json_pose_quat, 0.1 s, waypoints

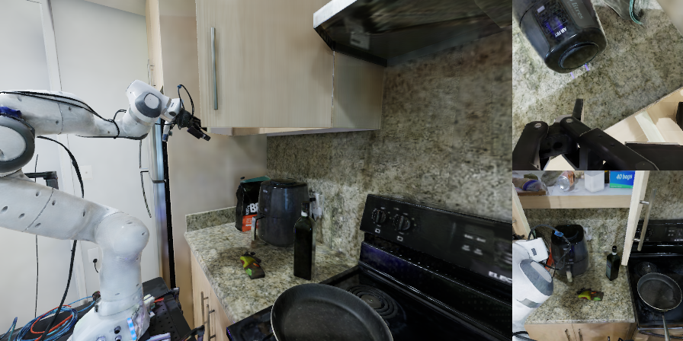R 396 162 579, 86 -4 -51, 33 80 50, 88. Camera -45 -742 539, 62 78 -13, 78 -62 -1
{"arm": {"position": [0.396, 0.162, 0.579], "rotation": [0.475, 0.283, 0.821, 0.138], "gripper": 0.088}}

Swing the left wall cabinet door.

{"arm": {"position": [0.418, 0.138, 0.574], "rotation": [0.475, 0.328, 0.796, 0.181]}}
